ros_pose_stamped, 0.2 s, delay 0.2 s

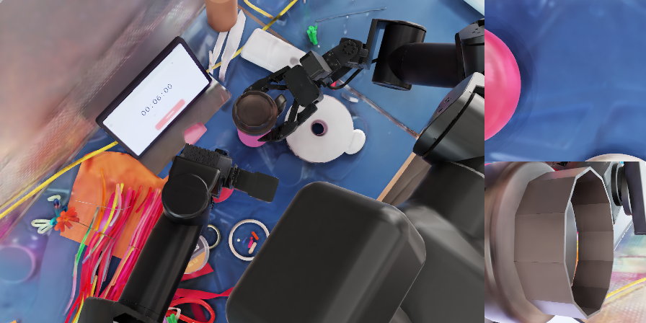R 301 -202 93, 32 88 -35, 94 -34 0, 75. L 289 -67 15, 0 0 -100, -35 93 0, 78. Camera 146 16 1214, 10 -13 -99, -78 -62 0
right_pose: {position: {x: 0.3008, y: -0.2019, z: 0.0930}, orientation: {x: -0.674, y: -0.471, z: -0.465, w: 0.328}}
right_gripper: {position: 0.0748}
left_pose: {position: {x: 0.2887, y: -0.0675, z: 0.0149}, orientation: {x: 0.180, y: -0.984, z: 0.001, w: 0.000}}
left_gripper: {position: 0.0783}

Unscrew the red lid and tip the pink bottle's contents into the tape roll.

right_pose: {position: {x: 0.3042, y: -0.2026, z: 0.0942}, orientation: {x: -0.672, y: -0.471, z: -0.470, w: 0.326}}
right_gripper: {position: 0.0552}
left_pose: {position: {x: 0.2873, y: -0.0674, z: 0.0069}, orientation: {x: 0.178, y: -0.984, z: 0.000, w: 0.000}}
left_gripper: {position: 0.0605}
